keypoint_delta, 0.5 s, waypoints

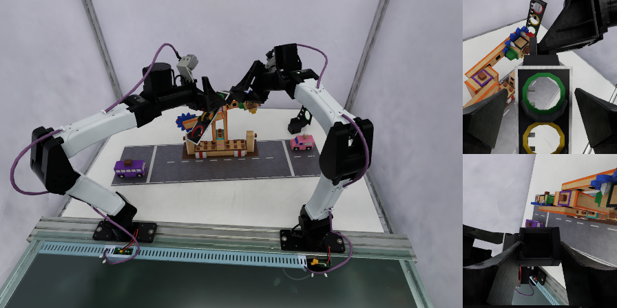R 27 479 808, -69 39 62, 60 78 18, 48. L -58 470 754, 79 11 60, 61 -29 -74, 87. Camera 819, -1 69 73, 100 1 0

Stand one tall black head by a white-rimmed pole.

R500500500527535508473465492 L516489511501490498496490506
